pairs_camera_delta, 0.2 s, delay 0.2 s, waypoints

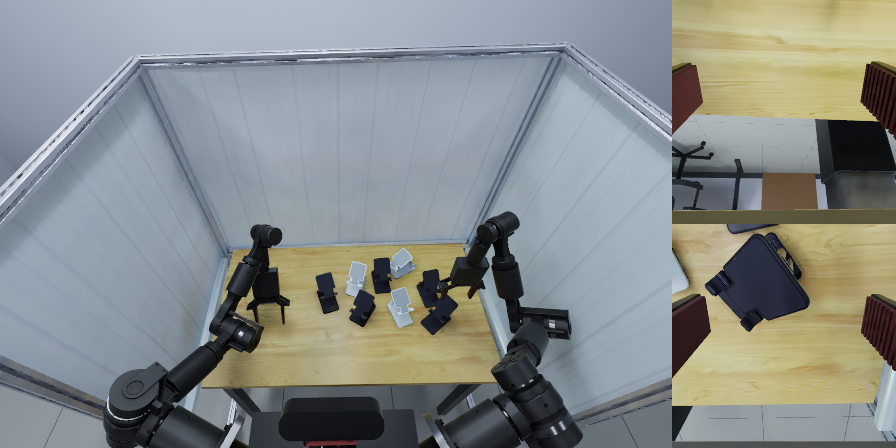R 431 263 1174, 3 66 75, 100 -3 -1, 86. L -241 375 1211, 7 96 26, 99 -8 6, 86. Camera 1244, -1 -65 -76

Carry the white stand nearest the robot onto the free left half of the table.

R: position x=+0 y=+0 z=+0 | L: position x=+1 y=+10 z=-2 rotation rx=-1.5 ry=+0.1 rz=+0.0
